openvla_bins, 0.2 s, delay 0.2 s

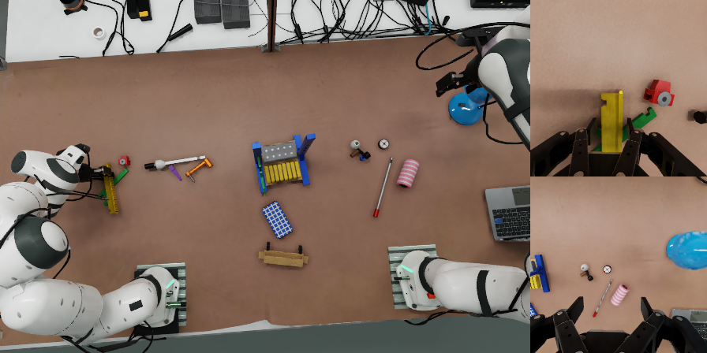R 558 -250 858, 0 21 98, 99 -11 2, 88. L -660 -1 1195, 22 11 97, 95 -25 -18, 51. Camera 1203, 0 -14 -99

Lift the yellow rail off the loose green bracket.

128 128 128 128 128 128 255 128 128 128 128 128 128 35
